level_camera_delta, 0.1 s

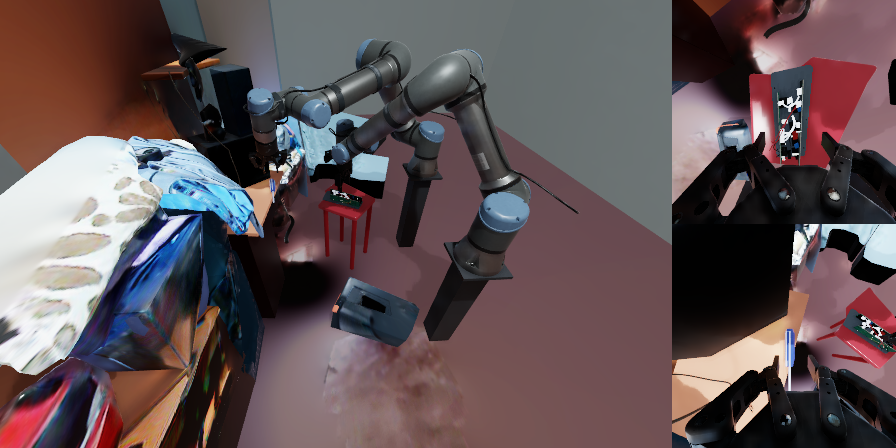R -265 494 888, -13 94 33, 97 5 25, 46. L 35 682 1055, 0 100 0, 45 0 89, 84. Camera 1183, 0 66 75, 100 0 0

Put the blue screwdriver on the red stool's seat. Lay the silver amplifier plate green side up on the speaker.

R498517503500500500499 L500514499499499500501
